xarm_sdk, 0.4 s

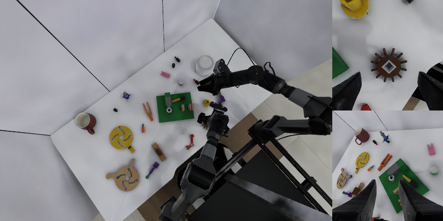R 347 -149 255, 52 64 -56, 41 -77 -50, 32. L 194 -118 56, 3 -8 -100, -90 -44 1, 84. Camera 240 140 1022, 15 -12 -98, -63 -78 0
right.set_servo_cartesian([347.5, -148.7, 255.0, -138.6, -41.5, -2.0])
right.set_gripper_position(275)
left.set_servo_cartesian([193.5, -117.6, 56.3, 179.6, -5.0, -63.6])
left.set_gripper_position(712)

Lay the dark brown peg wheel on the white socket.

right.set_servo_cartesian([347.5, -148.7, 255.0, -138.7, -41.4, -2.0])
left.set_servo_cartesian([195.0, -118.9, 28.0, 179.7, -5.2, -63.6])
left.set_gripper_position(717)
